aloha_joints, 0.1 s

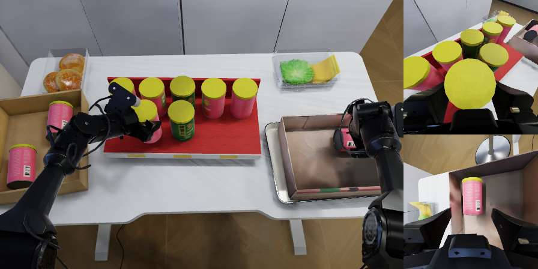R joints -10 99 -76 -20 49 93, 400 -416 124, 33 -34 -88, -94 -1 -34, 88. L joints -5 92 -66 -51 36 65, 419 152 161, 58 -46 -67, -61 -79 2, 68. Camera -7 1 846, 48 1 -88, 1 -100 0
[-0.085, 1.611, -1.149, -0.897, 0.620, 1.137, 0.68, -0.177, 1.735, -1.331, -0.341, 0.863, 1.623, 0.89]

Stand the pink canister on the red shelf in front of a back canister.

[-0.090, 1.624, -1.122, -0.944, 0.584, 1.195, 0.63, -0.178, 1.759, -1.308, -0.386, 0.832, 1.648, 0.88]
